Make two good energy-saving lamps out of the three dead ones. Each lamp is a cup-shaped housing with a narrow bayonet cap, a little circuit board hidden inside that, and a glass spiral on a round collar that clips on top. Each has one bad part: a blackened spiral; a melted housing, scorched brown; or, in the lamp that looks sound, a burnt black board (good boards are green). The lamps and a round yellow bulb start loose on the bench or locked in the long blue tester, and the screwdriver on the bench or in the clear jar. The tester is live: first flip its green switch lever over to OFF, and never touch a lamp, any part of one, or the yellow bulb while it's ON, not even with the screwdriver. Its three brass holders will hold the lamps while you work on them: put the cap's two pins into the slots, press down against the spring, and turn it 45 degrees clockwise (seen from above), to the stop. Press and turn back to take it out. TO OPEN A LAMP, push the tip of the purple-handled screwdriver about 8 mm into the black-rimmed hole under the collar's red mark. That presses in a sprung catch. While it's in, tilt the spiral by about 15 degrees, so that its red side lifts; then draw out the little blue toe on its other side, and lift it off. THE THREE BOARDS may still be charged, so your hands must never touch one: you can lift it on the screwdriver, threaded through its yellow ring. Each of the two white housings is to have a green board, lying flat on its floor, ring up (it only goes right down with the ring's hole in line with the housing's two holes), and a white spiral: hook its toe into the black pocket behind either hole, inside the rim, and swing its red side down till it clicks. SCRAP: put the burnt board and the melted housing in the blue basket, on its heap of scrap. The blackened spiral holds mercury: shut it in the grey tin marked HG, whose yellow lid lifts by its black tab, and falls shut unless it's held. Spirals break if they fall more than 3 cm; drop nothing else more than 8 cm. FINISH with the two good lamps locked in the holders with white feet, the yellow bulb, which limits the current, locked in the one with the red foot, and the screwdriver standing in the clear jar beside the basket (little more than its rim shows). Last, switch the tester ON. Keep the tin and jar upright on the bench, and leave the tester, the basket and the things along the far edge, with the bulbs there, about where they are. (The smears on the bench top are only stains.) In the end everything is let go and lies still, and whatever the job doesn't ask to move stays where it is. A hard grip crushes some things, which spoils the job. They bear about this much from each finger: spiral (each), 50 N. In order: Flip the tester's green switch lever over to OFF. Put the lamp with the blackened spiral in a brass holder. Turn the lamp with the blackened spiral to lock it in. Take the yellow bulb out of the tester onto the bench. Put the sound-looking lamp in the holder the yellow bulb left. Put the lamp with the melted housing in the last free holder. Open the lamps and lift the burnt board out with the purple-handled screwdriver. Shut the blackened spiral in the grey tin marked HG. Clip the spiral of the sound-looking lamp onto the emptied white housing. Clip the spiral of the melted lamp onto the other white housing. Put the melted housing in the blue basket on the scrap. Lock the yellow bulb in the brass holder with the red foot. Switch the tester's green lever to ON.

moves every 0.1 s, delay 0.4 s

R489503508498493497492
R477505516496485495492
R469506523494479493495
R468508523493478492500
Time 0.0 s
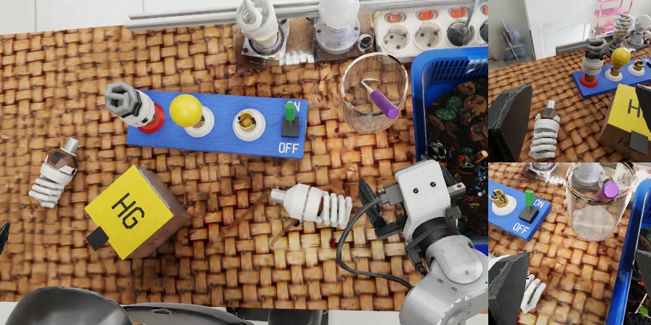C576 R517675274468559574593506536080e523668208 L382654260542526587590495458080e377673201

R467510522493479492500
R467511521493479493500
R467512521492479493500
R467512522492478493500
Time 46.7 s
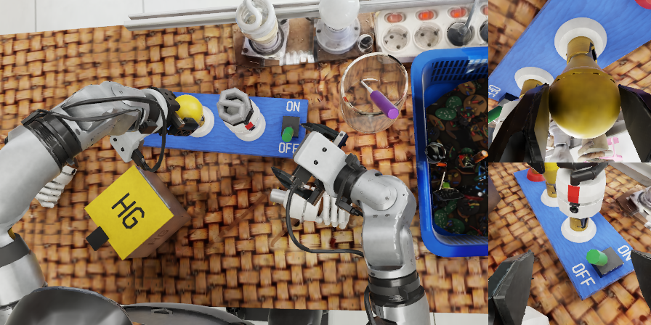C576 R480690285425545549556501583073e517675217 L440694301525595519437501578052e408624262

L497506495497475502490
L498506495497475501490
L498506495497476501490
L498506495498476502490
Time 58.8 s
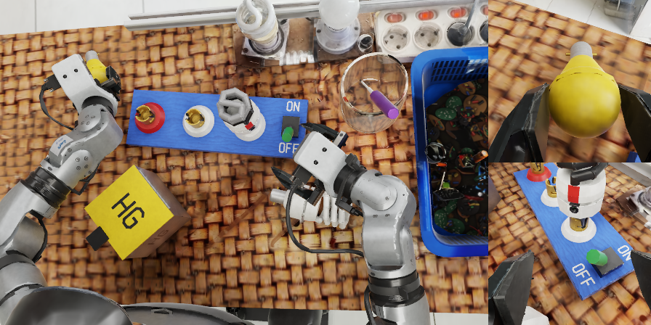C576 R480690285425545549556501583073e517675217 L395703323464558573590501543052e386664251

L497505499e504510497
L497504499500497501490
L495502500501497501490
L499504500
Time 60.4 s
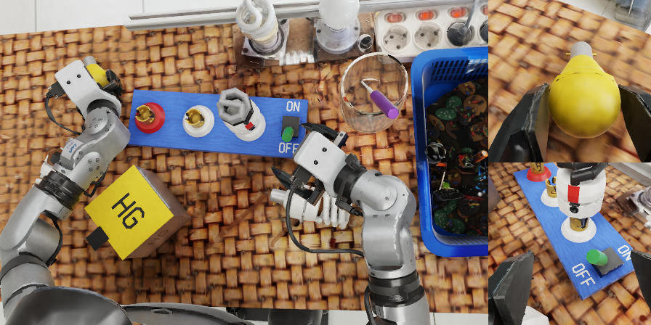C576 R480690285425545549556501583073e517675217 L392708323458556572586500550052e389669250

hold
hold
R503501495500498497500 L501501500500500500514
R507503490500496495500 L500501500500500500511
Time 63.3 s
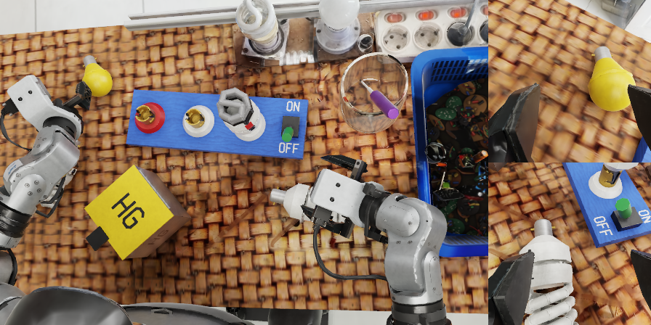C576 R490693271429560536539491592073e523668208 L385696313473563573588485546068e375663238

R512503489500496493500 L499487500514509491500
R511503490500496493500 L499490499512508493500
R511503491500497493500 L498488496511510495500e496504481
R511503489501496494500e505487492 L498488491510513497500e496501479
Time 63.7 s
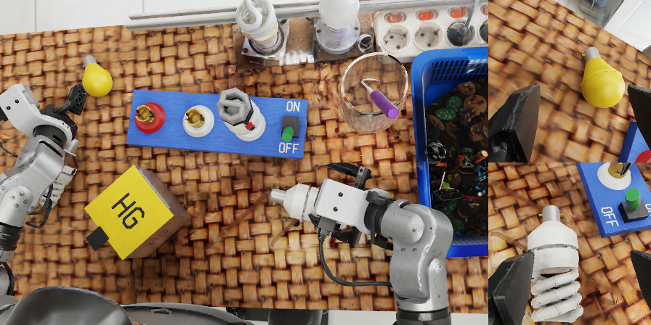C576 R492694268431564533534488593073e523666205 L385695312486559579587469538068e373664233

R511503490501496494500e505486492 L496489488508513498500
R507501495501498496500 L496489489507513501500
R502499499 L496492489506513502500
R502499500 L495496486505514504500
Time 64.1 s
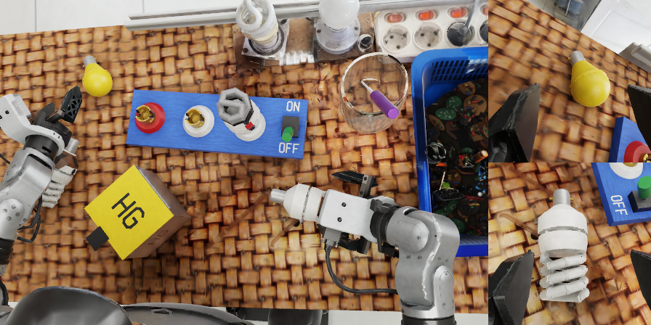C576 R495695264434569530528486595073e524664203 L385694310500550587587458524068e371664227

R502498500 L494496490504510503500
R502499500 L492496490504509504500e498497489
R502499500 L492496489504509504500e499497488
L490498485504510506500
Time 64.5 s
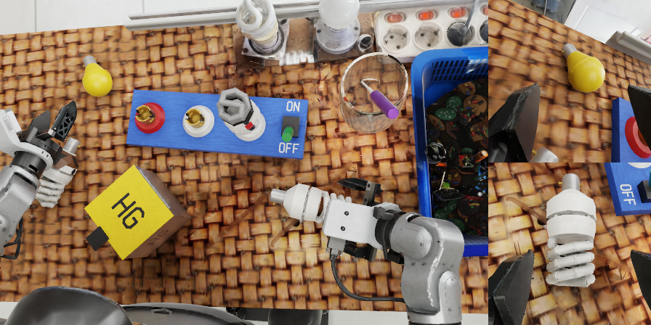C576 R497696262436572528524484596073e525662202 L385693306513545588590456509068e369663221

Re503493500 L491498487504510506500
Re503493500 L490495488505509506500
L490494488506508506500
L489495486506508506500
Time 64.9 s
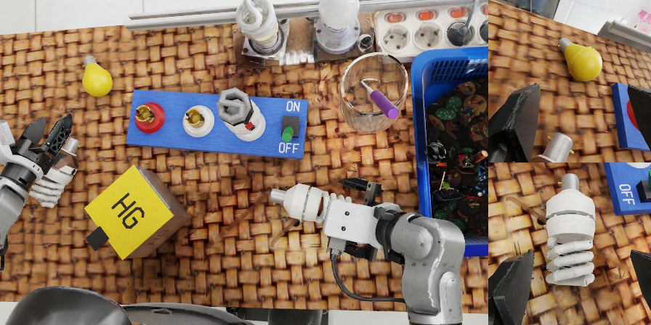C576 R497696262436572528524484596073e525661202 L383693301524542587591460494068e368661216

L489494487506508506500
L490494491505505505500
L491496490503505504500
L492497488502505503500
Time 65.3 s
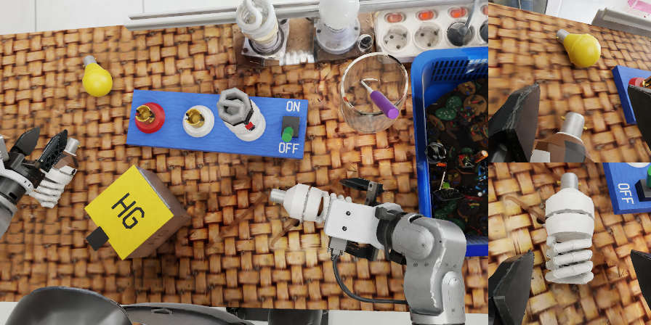C576 R497696262436572529525484596073e526660202 L381694297531540586592465483068e367658213

L491500484501505503500
L491499484501505503500
L491498485501505503500
L491499485501505503500
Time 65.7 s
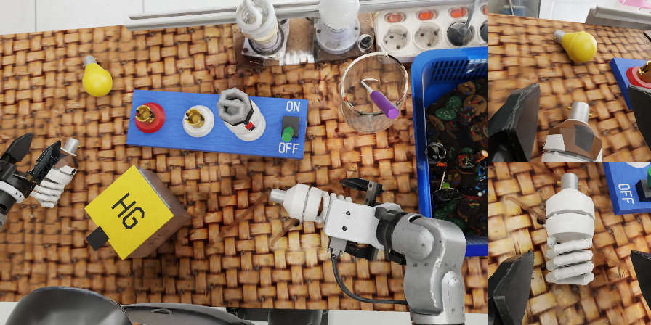C576 R497696262436571529525484596073e526660202 L378693292537537585592471473068e367657209

L491499485501505503500
L493499490501503502500
L494500490499502501500
L494501489498502500500
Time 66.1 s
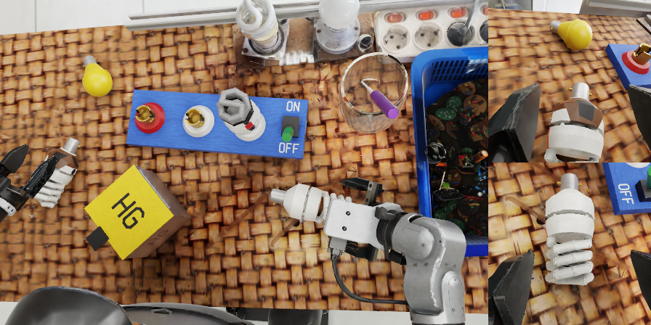C576 R497696262436571529525484596073e526660202 L376693287541538583591474466068e367655207

L494503487497502500500
L494502489
L494502489498501500500
L494501490498501500500
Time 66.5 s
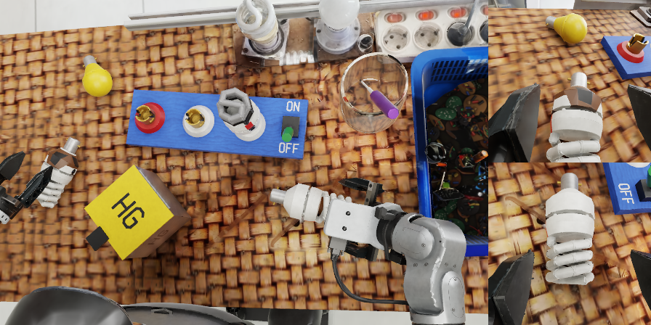C576 R497696262436572529525484596073e526659202 L375693283545539580589476462068e367654205

L494502491498501501500
L495501492498501501500
L495501492
L495501492498501500500
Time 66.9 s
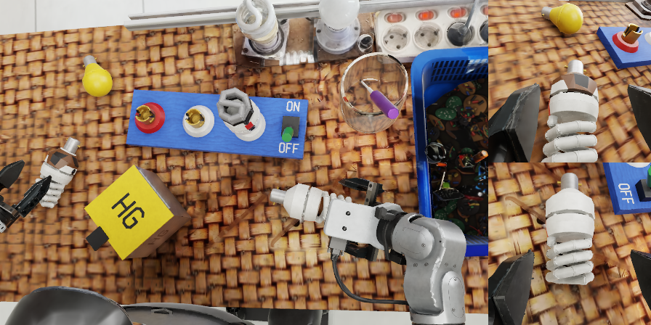C576 R497696262436572529525484596073e526659202 L375694279548540578588475460068e367654204

L495501493
L495502493
L495502493498500501500
L495502493
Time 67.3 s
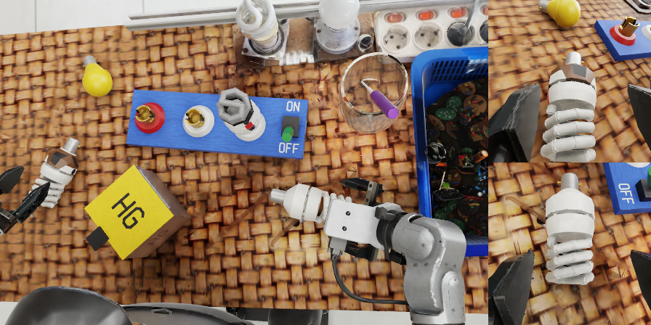C576 R497696262436572529525484596073e526659202 L374695277549542576587474458068e368653203

L495502493498500500500
L496501494498501500500
L495501493
L495502493
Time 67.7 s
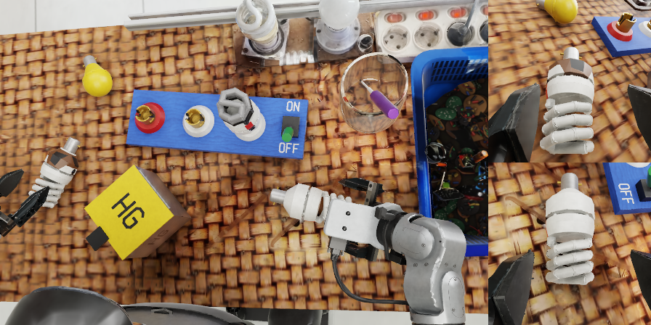C576 R497696262436572529525484596073e526659202 L374695275550542575586474457068e368653203

L495501493498500501500
L495501494
L495501495
L496500497
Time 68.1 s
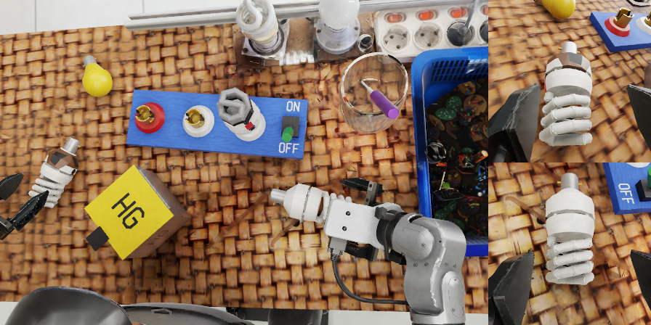C576 R497696262436572529525484596073e526659202 L373695274552543574586473456068e368652202

L496501497
L496501497
L496501497
L497500498
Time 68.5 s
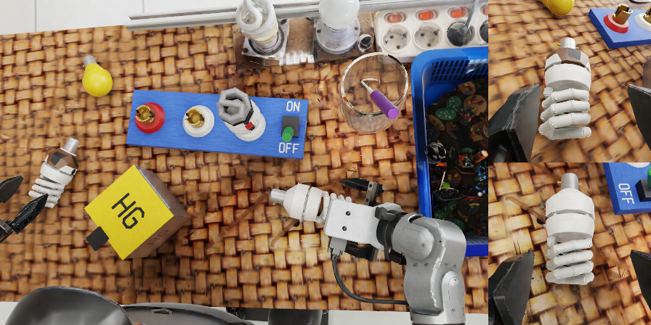C576 R497696262436572529525484596073e526659202 L373696273552544573585473455068e368652202

hold
hold
hold
hold
